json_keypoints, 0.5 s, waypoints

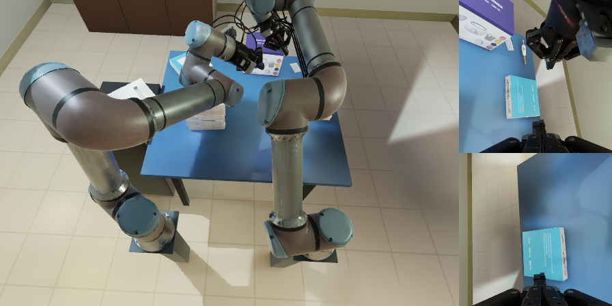R 696 -181 307, -12 -61 -78, 7 78 -62, 0. L 562 -72 344, 32 -73 -61, -10 -67 74, 0. Camera -189 28 986, 49 1 -87, 5 -100 2
{"right": {"points": [710.3, -107.8, 401.0, 695.2, -189.0, 313.4, 696.7, -173.4, 301.0]}, "left": {"points": [523.9, 15.5, 417.2, 560.7, -78.4, 351.4, 562.7, -64.7, 336.2]}}

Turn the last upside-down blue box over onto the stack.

{"right": {"points": [738.4, -147.3, 345.6, 717.5, -230.8, 261.3, 717.9, -215.2, 248.2]}, "left": {"points": [527.9, -48.5, 357.5, 561.9, -143.3, 291.4, 562.3, -130.3, 276.1]}}
